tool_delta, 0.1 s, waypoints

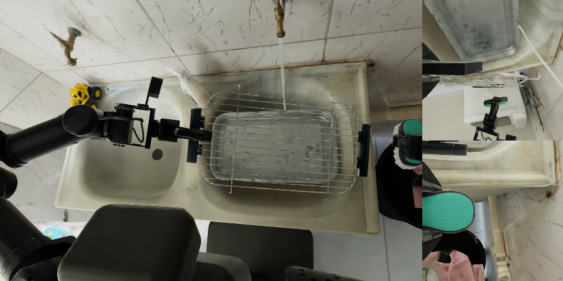R 299 749 192, 6 91 41, 99 1 -16, 49. L -205 619 211, 84 53 -6, 50 -82 -27, 14. Camera 867, -28 91 29, 96 29 0

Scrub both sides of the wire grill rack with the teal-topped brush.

R497508502498499499452 L513521486502500507486
